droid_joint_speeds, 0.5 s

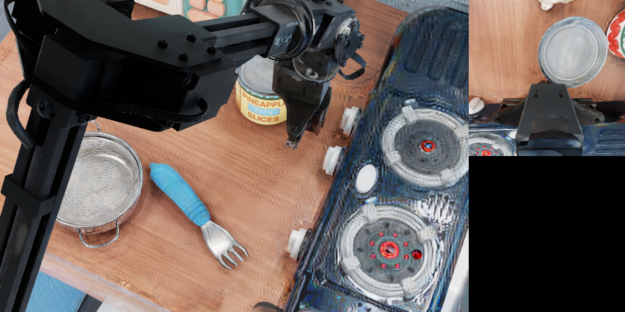R joints -9 38 1 4 49 -106, 389 -61 30, 2 1 -100, 100 7 2, 0. Camera 22 -177 666, 41 22 -88, 47 -88 0

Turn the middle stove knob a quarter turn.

[0.00, 0.00, 0.00, 0.00, 0.00, 0.00, 1.00]
